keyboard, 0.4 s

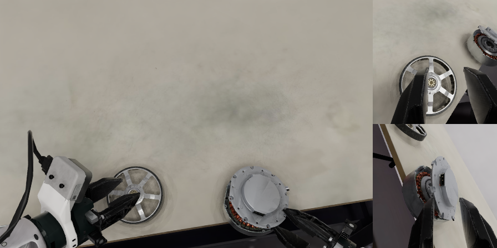R 136 634 150, -77 10 63, 33 -78 53, 28. L -85 610 188, 69 43 58, 72 -31 -62, 35. Camera 692, 0 90 43, 100 0 0

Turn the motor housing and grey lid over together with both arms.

R> d17 f8 s3 k22 e6 j17 z6 L> d6 r2 w1 k10 e2 l12 z9
